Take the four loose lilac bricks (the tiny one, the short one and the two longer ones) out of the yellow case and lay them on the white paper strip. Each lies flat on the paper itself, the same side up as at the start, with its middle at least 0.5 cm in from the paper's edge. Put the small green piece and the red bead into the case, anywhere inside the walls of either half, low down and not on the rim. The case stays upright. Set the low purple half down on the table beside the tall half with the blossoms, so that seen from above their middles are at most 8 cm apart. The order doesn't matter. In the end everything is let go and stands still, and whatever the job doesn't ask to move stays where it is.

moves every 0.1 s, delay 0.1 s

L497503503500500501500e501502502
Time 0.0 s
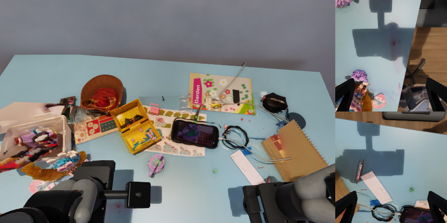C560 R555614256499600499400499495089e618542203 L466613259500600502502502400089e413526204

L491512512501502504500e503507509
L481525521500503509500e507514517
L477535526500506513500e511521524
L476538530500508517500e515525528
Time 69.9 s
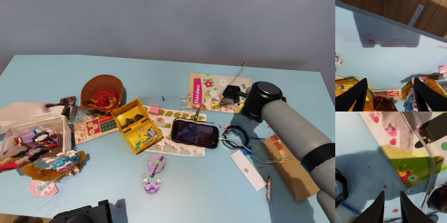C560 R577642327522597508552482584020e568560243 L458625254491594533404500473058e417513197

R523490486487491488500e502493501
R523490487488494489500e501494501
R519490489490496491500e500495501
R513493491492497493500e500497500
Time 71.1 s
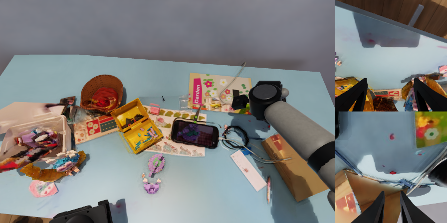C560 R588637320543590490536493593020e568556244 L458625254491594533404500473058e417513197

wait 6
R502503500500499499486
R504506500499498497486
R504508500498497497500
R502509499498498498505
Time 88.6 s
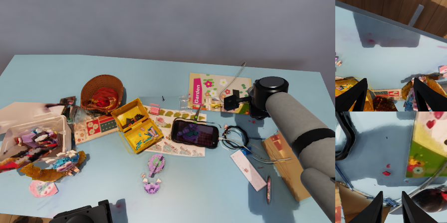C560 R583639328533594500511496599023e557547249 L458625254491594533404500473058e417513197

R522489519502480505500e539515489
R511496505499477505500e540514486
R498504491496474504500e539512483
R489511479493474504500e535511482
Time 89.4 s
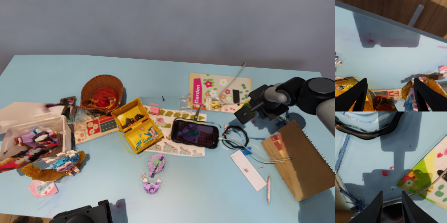C560 R579640327511599509451498587023e582556239 L458625254491594533404500473058e417513197

R502500496
R502499498
R502499498
R502500498
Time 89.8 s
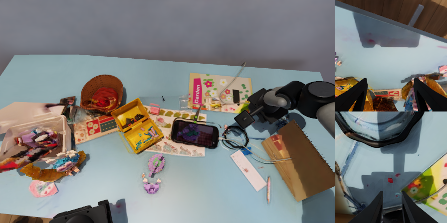C560 R579641325511599508449499586023e584556238 L458625254491594533404500473058e417513197

R502500498
hold
hold
hold
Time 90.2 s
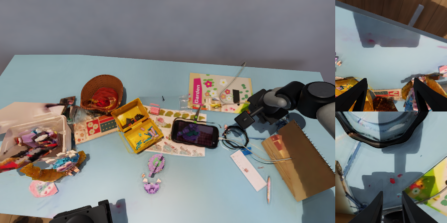C560 R579641324512599507449500586023e584556238 L458625254491594533404500473058e417513197

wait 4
R501503501
R501505501
R499508500
R497507501
R497507502
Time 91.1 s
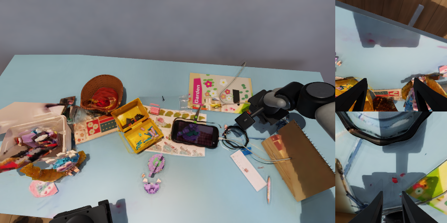C560 R580642324514599507449501586023e583556239 L458625254491594533404500473058e417513197

R498507501
R497507500
R497507500
R498507500
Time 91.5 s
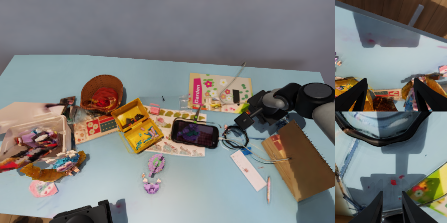C560 R581643325514599507449501586023e581557239 L458625254491594533404500473058e417513197

R498508500
R497508500
R496507500
R496507500
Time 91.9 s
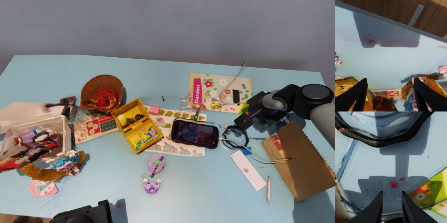C560 R581645325514599507449501586023e579558240 L458625254491594533404500473058e417513197

R497507500
R497508499
R497507499
R497506499
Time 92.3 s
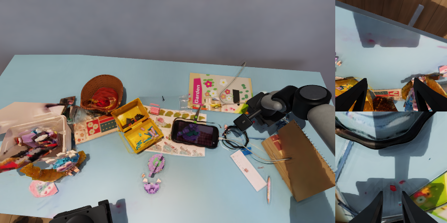C560 R581647325514599507449501586023e578558241 L458625254491594533404500473058e417513197

R497504499
R497504499
R497503499
R497503499
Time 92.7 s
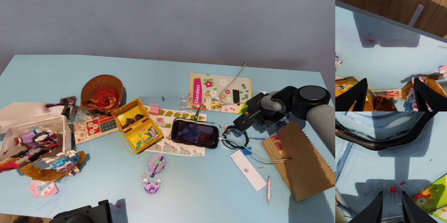C560 R581647325514599507449501586023e577559241 L458625254491594533404500473058e417513197

R498503499
R499502499
R499502499
R499501499
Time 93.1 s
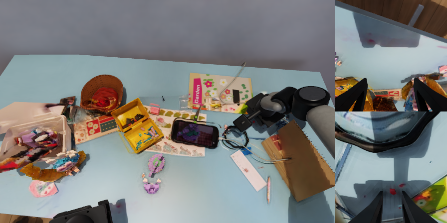C560 R581647325513599507449500586023e577559241 L458625254491594533404500473058e417513197

R498501499
hold
hold
hold
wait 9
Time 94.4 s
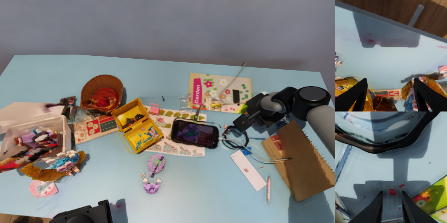C560 R581648325512599507449500586023e577559241 L458625254491594533404500473058e417513197

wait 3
R500502500
R500502500
R499502499500500501483
R499502499500500501483
R501502499500500500493
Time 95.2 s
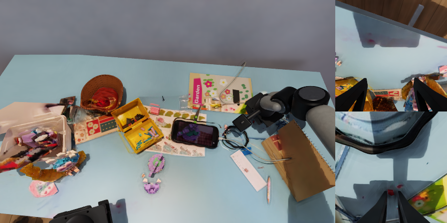C560 R580647326512599507449500586010e577559241 L458625254491594533404500473058e417513197

R501501500
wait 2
R500497500500500500506
R500493500
R501488500
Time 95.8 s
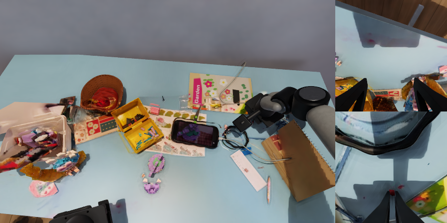C560 R580648325512599507449500586006e577559241 L458625254491594533404500473058e417513197

R503482502
R506478504
R506475506
R505478505
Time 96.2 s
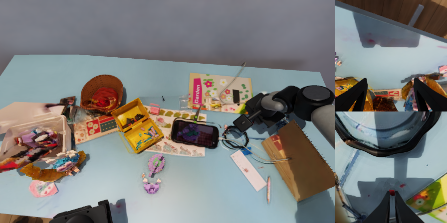C560 R579644324511599506448500586006e581557239 L458625254491594533404500473058e417513197

R505479504
R505479503
R504477504
R504477504
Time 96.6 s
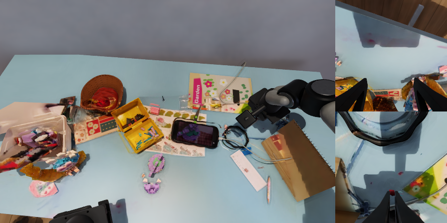C560 R579639324511599506448500586006e585555238 L458625254491594533404500473058e417513197

R504479503
R504485503
R504490503
R503493502
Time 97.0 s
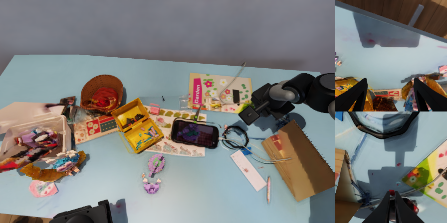C560 R580634325511599507448500586006e587552237 L458625254491594533404500473058e417513197

R503494502
R503494502
R501494502
R501496502
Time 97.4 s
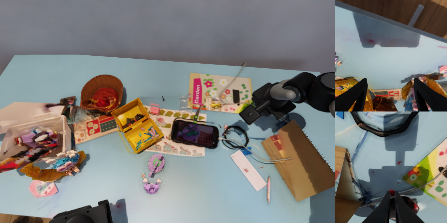C560 R580633325512599507449500586006e587552237 L458625254491594533404500473058e417513197

hold
hold
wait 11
R495500501501501502500e501501499
R484499506505503507500e504503496
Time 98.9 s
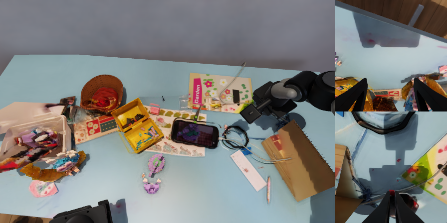C560 R580632325512599507449500586006e587552237 L458625254491594533404500473058e417513197

R470498511511506514500e509505493
R458497511514508519500e513507489
R456499504513510522500e515509486
R455498499513513523500e517509484
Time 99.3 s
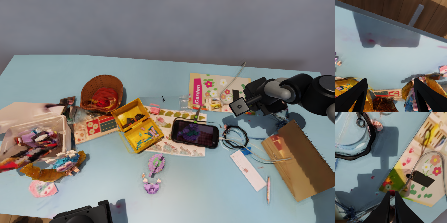C560 R566630330492597522460477589006e591553234 L458625254491594533404500473058e417513197

R459498492510515523500e517508483
R464499484506515521500e516507483
R473502480503516517500e515506483
R480504477501514513500e513505485
